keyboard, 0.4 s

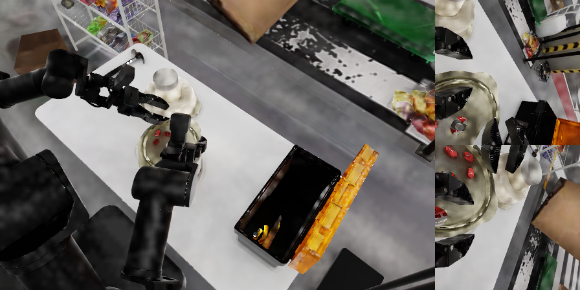R -79 834 543, 15 63 76, 98 0 -19, 51. L -177 833 648, 79 61 9, 9 3 -100, 47. Camera 1024, 0 85 53, 100 0 0

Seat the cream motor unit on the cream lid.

R> a31 r8 w90 q10 z19 L> a57 f3 w56 q2 l7 z57
